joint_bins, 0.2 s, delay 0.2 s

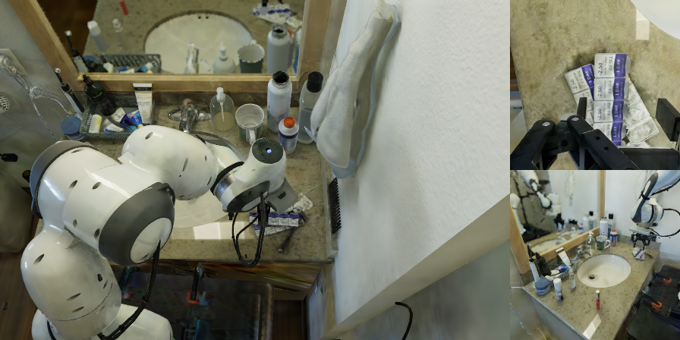R joints -9 14 -26 -143 16 155 41, 380 -278 80, 0 2 -100, 100 -1 0, 68. Camera -65 -288 1186, 46 4 -89, 7 -100 -1

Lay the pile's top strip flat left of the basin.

125 134 133 129 133 133 124 198
